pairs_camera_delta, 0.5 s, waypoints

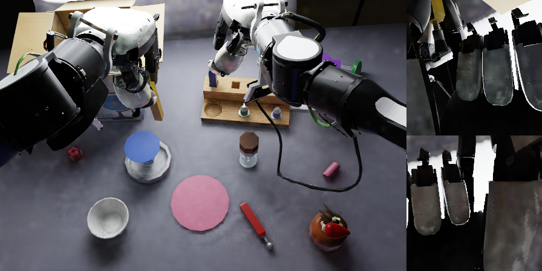R 24 -138 736, -80 17 58, -12 89 -43, 28, tips 40 97 67, 43 44 73, 22 73 5, 37 71 -9, 48 71 -25. L -75 -67 620, 75 35 56, 7 -88 47, 11, tips 45 -89 67, 44 -51 70, 22 -72 11, 34 -72 -3, 47 -70 -18. Camera 712, -8 -47 -88

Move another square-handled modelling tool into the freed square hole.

R: position x=-11 y=+9 z=+26 rotation rx=-1.1 ry=-3.4 rz=+0.2 grip=-3 | L: position x=+0 y=+0 z=+0 grip=-10 thumb thumb_x=+0 thumb_y=+0 thumb_z=+0 index index_x=+0 index_y=+0 index_z=+0
